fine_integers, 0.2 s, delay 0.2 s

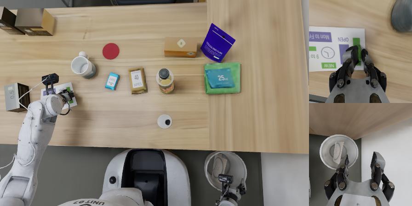R 39 -549 -224, 59 -46 -66, 0 -82 57, 69. L 489 342 14, 42 13 -90, 28 -96 -1, 8. Camera 305 -200 936, 14 10 -98, 1 -99 -10
3935,-54867,-22371,24288,2400,7875,6902,48894,34173,1360,-29615,-4208,-6898,848

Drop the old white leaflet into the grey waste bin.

4046,-54780,-21363,24336,2320,7971,6979,48249,33724,1721,-29603,-4225,-6918,0
